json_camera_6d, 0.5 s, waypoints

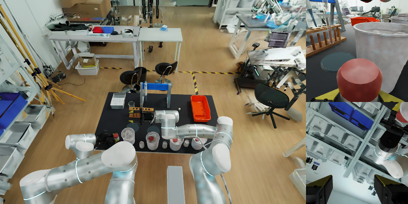R -180 116 1232, -100 -1 -10, 1 97 -25, 60. L -313 307 1334, 77 6 63, 45 66 -60, 41. Camera 1269, 0 -67 -75
{"right": {"position": [-0.180, 0.116, 1.232], "rotation": [-0.098, 0.246, 0.964, 0.014, 0.969, -0.246], "gripper": 0.060}, "left": {"position": [-0.313, 0.307, 1.334], "rotation": [0.451, -0.750, -0.484, 0.447, 0.660, -0.604], "gripper": 0.041}}

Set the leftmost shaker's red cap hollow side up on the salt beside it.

{"right": {"position": [-0.198, 0.119, 1.234], "rotation": [-0.172, 0.634, 0.754, 0.048, 0.770, -0.636], "gripper": 0.060}, "left": {"position": [-0.294, 0.198, 1.269], "rotation": [0.397, -0.808, -0.436, 0.624, 0.585, -0.517], "gripper": 0.025}}
